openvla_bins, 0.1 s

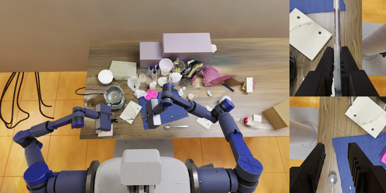R 11 132 1104, -32 37 87, -11 -93 35, 22. L -181 153 1165, 57 29 77, 9 91 -41, 5. Camera 1310, 0 -35 -94

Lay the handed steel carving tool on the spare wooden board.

128 128 128 128 128 128 69 105 131 133 131 128 125 0
